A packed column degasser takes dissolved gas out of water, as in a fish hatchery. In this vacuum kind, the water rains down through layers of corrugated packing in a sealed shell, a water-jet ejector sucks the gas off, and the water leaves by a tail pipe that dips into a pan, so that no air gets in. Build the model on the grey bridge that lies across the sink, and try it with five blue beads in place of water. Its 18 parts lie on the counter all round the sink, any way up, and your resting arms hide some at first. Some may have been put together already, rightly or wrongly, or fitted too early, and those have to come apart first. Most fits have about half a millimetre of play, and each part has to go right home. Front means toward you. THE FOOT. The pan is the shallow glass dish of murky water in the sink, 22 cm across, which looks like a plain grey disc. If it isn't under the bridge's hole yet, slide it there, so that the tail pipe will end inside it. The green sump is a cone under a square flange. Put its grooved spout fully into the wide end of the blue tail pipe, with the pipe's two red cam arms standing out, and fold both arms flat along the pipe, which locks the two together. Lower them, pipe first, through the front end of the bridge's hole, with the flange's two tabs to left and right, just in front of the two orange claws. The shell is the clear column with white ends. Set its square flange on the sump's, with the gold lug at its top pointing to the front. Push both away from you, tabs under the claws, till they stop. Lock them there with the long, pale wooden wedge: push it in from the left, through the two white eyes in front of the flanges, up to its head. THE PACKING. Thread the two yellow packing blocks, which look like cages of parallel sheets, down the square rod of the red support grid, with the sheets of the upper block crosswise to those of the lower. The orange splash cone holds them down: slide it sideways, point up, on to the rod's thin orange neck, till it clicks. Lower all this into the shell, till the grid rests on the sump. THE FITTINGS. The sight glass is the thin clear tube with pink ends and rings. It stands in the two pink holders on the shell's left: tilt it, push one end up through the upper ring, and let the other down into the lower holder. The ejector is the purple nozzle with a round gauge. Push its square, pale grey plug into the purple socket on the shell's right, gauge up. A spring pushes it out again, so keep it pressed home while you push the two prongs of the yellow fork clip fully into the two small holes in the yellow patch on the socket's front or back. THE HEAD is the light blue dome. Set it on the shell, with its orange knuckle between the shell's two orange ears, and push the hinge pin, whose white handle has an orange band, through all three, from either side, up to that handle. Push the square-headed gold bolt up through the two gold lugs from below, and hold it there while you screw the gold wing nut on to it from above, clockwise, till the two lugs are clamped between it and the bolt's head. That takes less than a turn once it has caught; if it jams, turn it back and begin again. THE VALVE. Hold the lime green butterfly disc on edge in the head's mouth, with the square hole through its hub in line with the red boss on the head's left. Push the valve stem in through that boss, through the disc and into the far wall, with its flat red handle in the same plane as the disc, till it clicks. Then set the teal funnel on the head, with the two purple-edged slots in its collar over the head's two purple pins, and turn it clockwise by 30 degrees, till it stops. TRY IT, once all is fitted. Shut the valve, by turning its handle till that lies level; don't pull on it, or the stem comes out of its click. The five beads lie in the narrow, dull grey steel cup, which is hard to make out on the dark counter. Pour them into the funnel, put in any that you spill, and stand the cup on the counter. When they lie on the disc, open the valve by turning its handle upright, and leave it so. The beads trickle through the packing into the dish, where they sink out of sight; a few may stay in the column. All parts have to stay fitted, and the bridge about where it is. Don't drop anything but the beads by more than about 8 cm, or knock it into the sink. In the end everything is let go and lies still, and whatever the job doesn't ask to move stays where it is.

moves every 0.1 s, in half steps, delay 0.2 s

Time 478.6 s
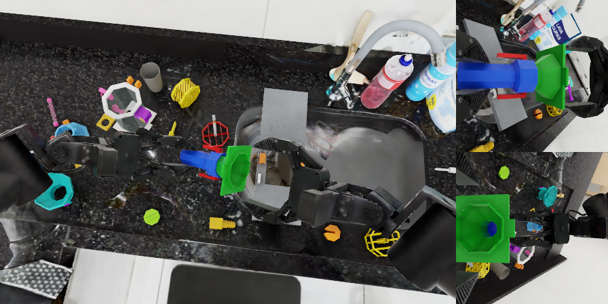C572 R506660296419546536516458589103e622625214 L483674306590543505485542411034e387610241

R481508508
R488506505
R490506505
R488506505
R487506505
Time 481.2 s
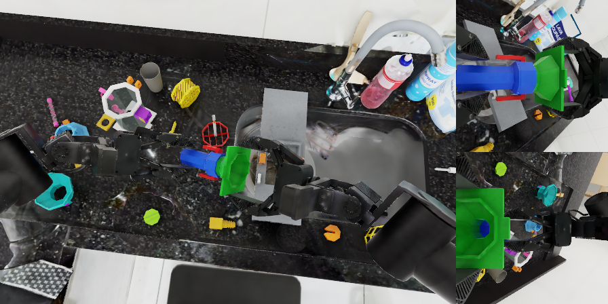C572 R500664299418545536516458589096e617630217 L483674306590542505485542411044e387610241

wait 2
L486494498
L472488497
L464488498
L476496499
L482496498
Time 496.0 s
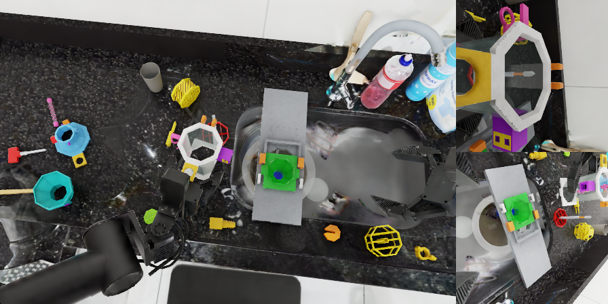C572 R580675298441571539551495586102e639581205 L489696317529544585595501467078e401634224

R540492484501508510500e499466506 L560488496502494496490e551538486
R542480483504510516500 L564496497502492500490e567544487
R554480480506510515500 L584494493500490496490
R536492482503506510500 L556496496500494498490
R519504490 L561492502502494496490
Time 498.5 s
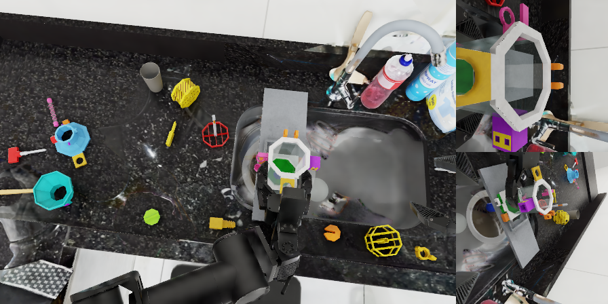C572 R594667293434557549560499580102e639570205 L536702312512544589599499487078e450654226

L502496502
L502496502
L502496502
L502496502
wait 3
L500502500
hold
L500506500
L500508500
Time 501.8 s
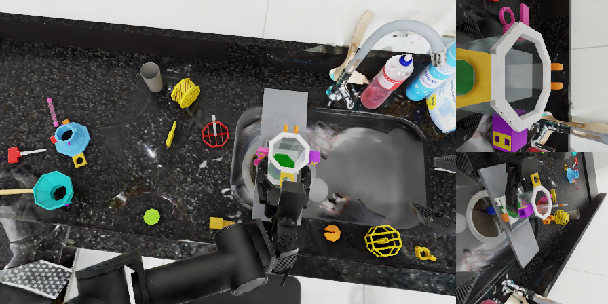C572 R594667293434557549560499580102e639570205 L536704316512543590599499487078e450652234

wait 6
L500500504
L501500508
L501500512
L501502514
L501502514
L501502514
L501502512e504494520
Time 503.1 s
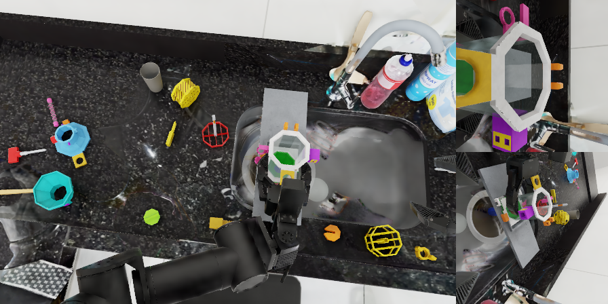C572 R594667293434557549560499580102e639570205 L537704318512543590599499487078e451652235

L501502512e504494522
L500500500
L500500500
hold
hold
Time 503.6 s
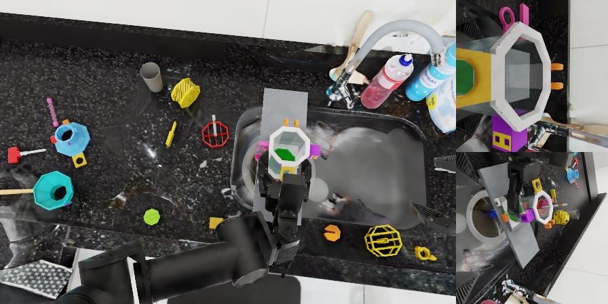C572 R594667293434557549560499580102e639570205 L537704320512543590599499487078e451651238

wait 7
L500502504
L501502506
L501502506
hold
L500500500
hold
hold
hold
L500500500500500500514
L500500500500500500511
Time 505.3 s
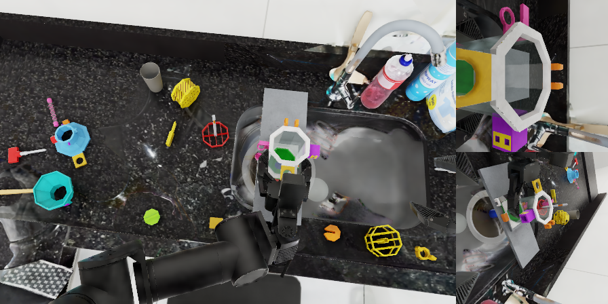C572 R594667293434557549560499580102e639570205 L537704320512543590599499487078e451651238

L500500500500500500509
hold
hold
hold
hold
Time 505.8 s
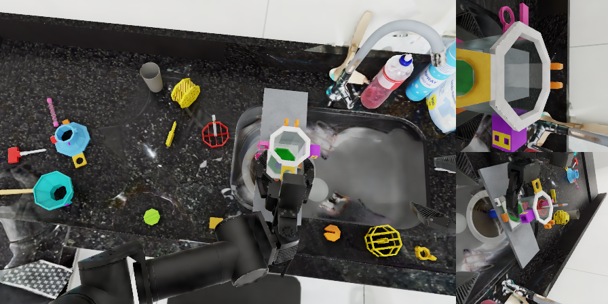C572 R594667293434557549560499580102e639570205 L537704320513542590599499487088e451651238

L496490480
L494480458
L492480441
L487482437
L467488439496506504500
L452494443493508507500
L438498448491508509500
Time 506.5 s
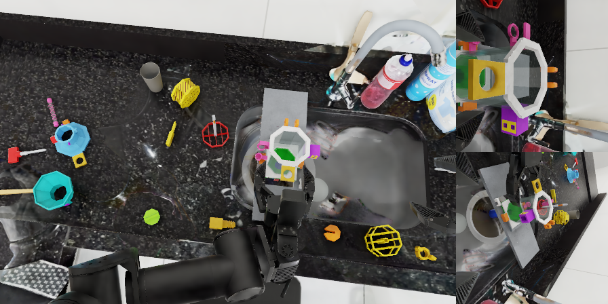C572 R594667293434557549560499580102e639570205 L536699311512542590599498488088e447652235

L462500466495506507500e455496473
L457502472495508507500e451492471
L442502466491508509500
L426502464489510513500
L451500477495506509500
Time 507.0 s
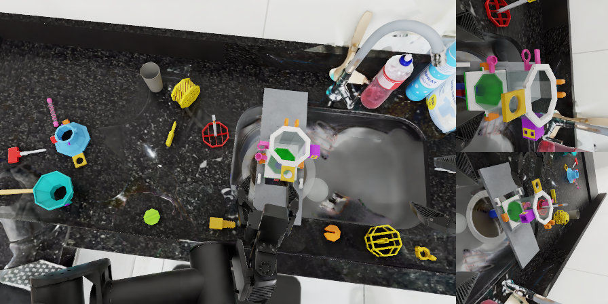C572 R594667293434557549560499580102e639570205 L524697300516548586598504480088e431650231

L450500485493508509500e446478488
L440502480489512511500e432468489
L420500482489512513500
L444502488493508509500
L445500494493510511500
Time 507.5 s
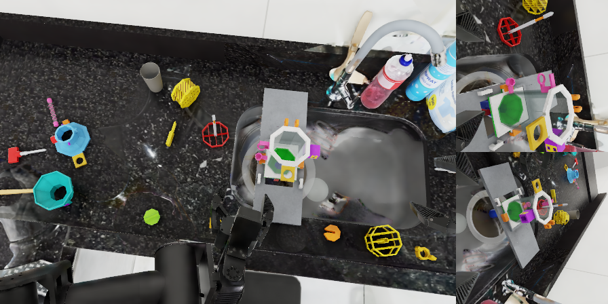C572 R594667293434557549560499580102e639570205 L510697294519557580595510470088e415643230

L437500491489514513500
L419498497490514515500
L446496502493508511500
L444498502493508511500e460458500
L436498499489514513500e452446501
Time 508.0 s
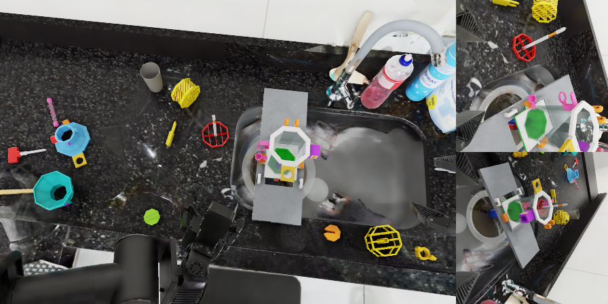C572 R594667293434557549560499580102e639570205 L495698292521566572590516460088e400632232

L415500499488514517500
L444498500493508511500
L446498502495510511500
L437500497489514513500
L416498503490514517500
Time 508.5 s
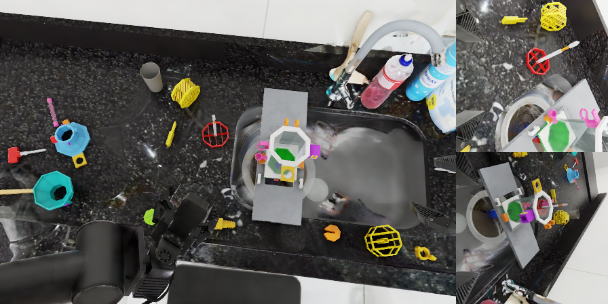C572 R594667293434557549560499580102e639570205 L482698291521574564584521449088e390619233

L445494508495508511500
L444498504493510513500
L437500497489514513500
L416496505490514517500
L442496504493508511500
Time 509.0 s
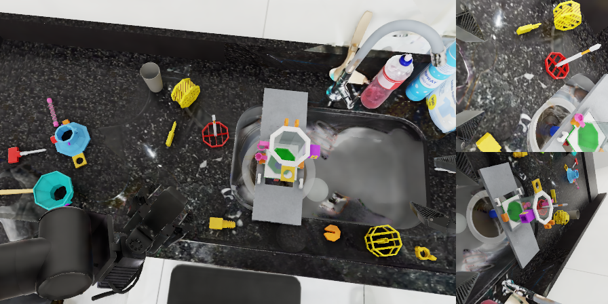C572 R594667293434557549560499580102e639570205 L468698289520581554575523438088e383605235

L444496506495508511500
L437500497489514513500
L418498503490516517500
L445494508495508511500
L440496506495508513500
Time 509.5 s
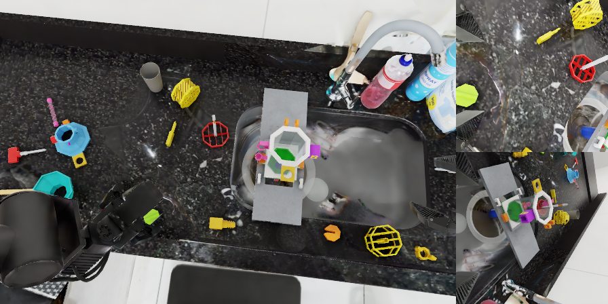C572 R594667293434557549560499580102e639570205 L452698288517588544564524427088e379592235

L434500499489512513500
L416498503488514517500
L442498506493508513500
L444496506495508513500
L436500499491514513500
